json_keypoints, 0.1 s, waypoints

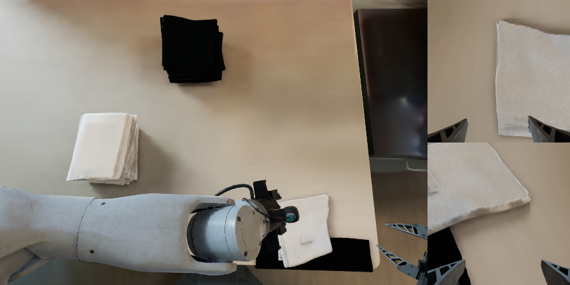R 201 -386 120, 31 47 -83, 89 -44 9, 49. L 263 -149 108, 11 -56 -82, -98 -19 -1, 39. Camera 304 -5 693, 20 3 -98, 1 -100 -3
{"right": {"points": [163.5, -442.6, 219.6, 170.0, -371.0, 117.5, 231.9, -401.7, 123.4]}, "left": {"points": [249.2, -81.7, 205.8, 234.0, -155.0, 107.5, 291.9, -143.8, 107.9]}}

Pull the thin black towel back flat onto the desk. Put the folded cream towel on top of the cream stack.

{"right": {"points": [166.6, -436.4, 207.6, 161.6, -371.8, 101.6, 221.8, -391.6, 105.8]}, "left": {"points": [250.7, -94.4, 193.9, 235.3, -167.7, 95.7, 292.6, -156.5, 95.7]}}
